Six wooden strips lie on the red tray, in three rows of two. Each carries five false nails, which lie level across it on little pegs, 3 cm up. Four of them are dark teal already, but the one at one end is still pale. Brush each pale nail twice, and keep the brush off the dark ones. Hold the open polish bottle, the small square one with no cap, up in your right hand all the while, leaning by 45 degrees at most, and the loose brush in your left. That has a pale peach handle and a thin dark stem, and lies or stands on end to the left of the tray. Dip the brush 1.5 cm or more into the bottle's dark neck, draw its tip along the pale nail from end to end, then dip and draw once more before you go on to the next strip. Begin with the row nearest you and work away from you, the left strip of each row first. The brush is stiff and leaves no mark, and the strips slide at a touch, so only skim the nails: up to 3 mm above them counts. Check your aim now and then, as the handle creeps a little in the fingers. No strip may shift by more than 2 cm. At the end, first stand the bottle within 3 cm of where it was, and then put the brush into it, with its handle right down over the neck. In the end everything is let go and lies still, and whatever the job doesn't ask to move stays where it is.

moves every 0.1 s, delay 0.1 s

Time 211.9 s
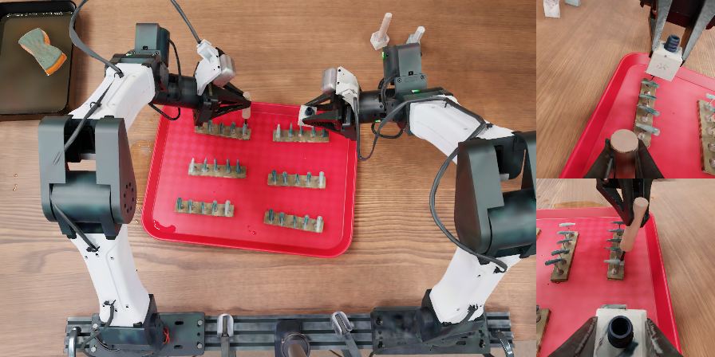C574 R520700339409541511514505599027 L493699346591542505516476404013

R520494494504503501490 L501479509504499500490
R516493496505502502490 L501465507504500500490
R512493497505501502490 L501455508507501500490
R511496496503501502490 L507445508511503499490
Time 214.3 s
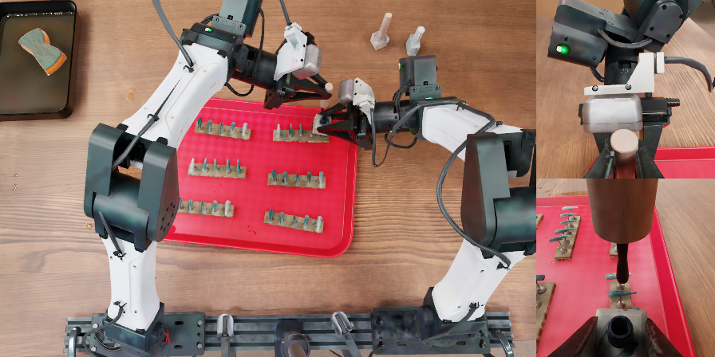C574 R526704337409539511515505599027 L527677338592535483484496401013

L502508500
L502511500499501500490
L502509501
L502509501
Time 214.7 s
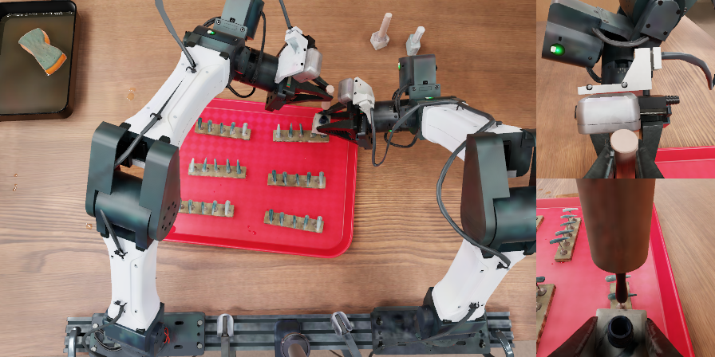C574 R526704337408539511514505599027 L528679337592534482482498402013

L502509500499500501490
L502509501
L502507502
L501506503
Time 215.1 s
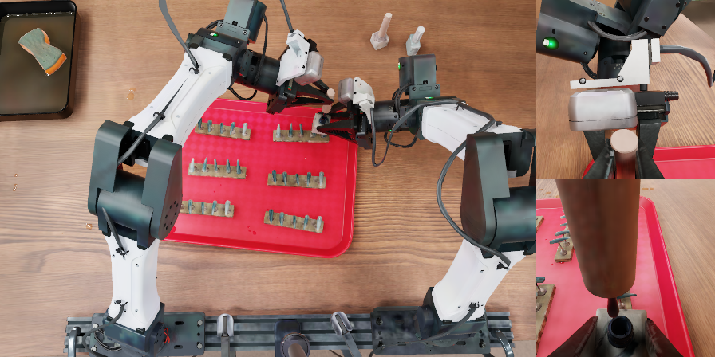C574 R526704337408539511514505599027 L528680337592534481481497402013

L500504503
L500504503
L500504503
L500504503
L500502502
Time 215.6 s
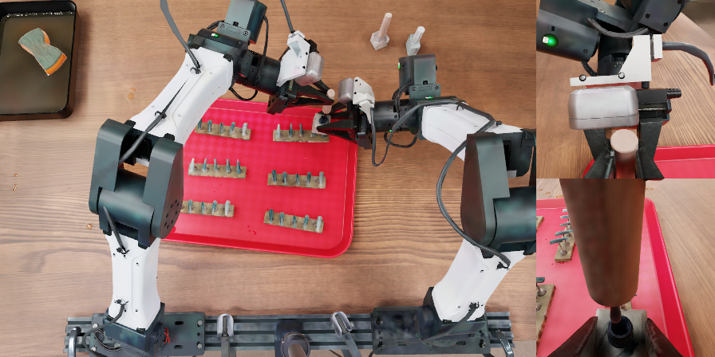C574 R526704337408539511514505599027 L529681337592534481481497402013

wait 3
L499503502499500501490
L499506502
L498508503498499501490
L498505504
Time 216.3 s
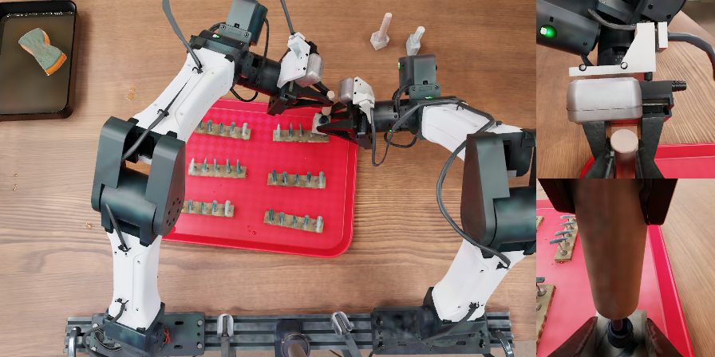C574 R526704337408539511514505599027 L529683337592534481481495402013

L498504503499499501490
L498507503498499501490
L498508503
L499508502498499501490
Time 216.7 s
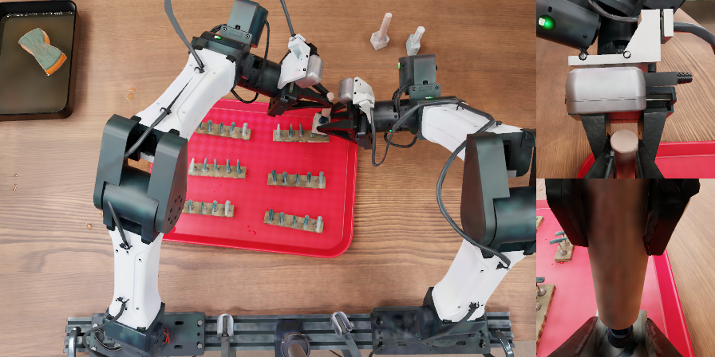C574 R526704337408539511514505599027 L529685337592535480481494402013

L500508501
L500509500497500501490
L499507500497500501490
L499504500
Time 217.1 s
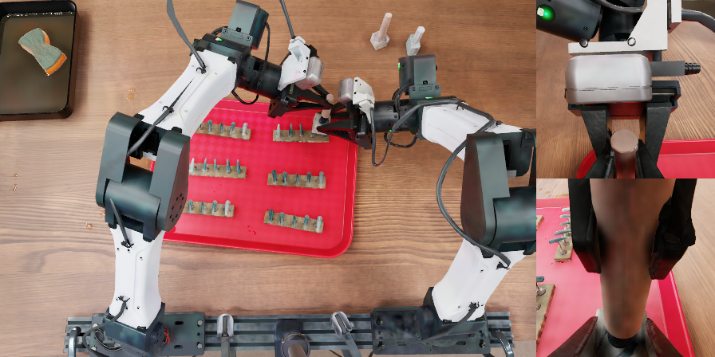C574 R526704337409539511515505599027 L529687338592535480481493402013

hold
L499497500
L499497500
L500497501
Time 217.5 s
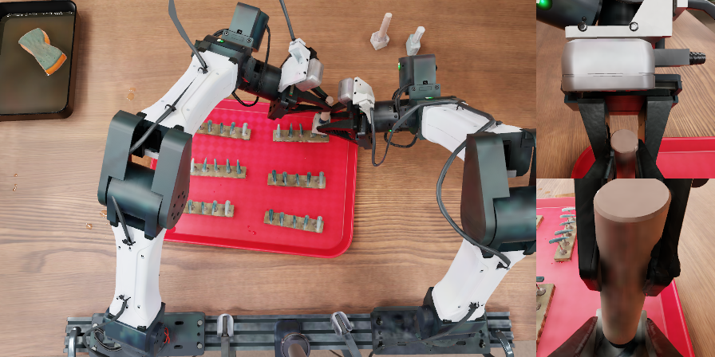C574 R526704337409539511515505599027 L529689338591535479481491402013

L500497501
L500497501
L500497501
L500497501
L500497501
L500497501
L500497501
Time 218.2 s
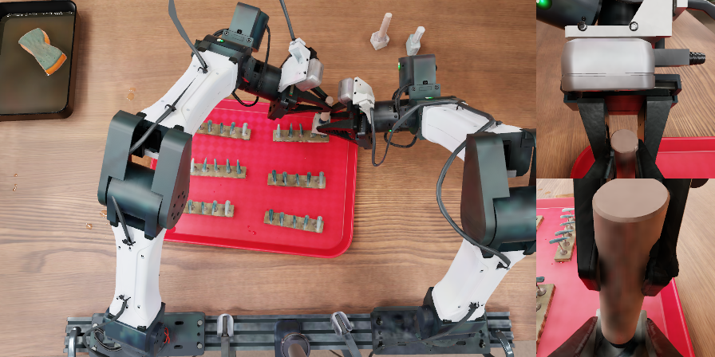C574 R526704337408539511514505599027 L529689337591535479481490402013

L500498501
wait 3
L500487499503500499490
L500475499506500498490
L499465498508500497490
L498455497511500496490
